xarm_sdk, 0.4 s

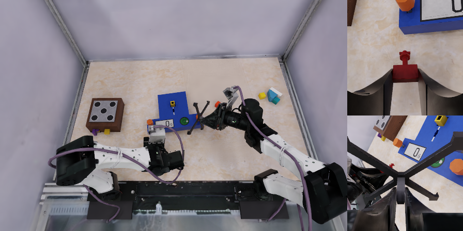R 249 -78 186, 48 84 -27, 51 -51 -69, 10. L 184 143 79, 85 21 -49, 12 -97 -20, 34. Camera -169 10 967, 49 4 -87, 0 -100 -4
right.set_servo_cartesian([248.7, -78.5, 186.4, -111.1, -42.3, -15.3])
right.set_gripper_position(92)
left.set_servo_cartesian([184.1, 142.9, 79.0, -157.6, -58.0, -11.9])
left.set_gripper_position(325)

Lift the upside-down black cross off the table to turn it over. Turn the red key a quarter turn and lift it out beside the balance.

right.set_servo_cartesian([240.7, -54.0, 258.2, -83.0, -47.5, -29.1])
right.set_gripper_position(0)
left.set_servo_cartesian([193.6, 159.2, 51.2, -175.7, -74.8, 11.4])
left.set_gripper_position(0)
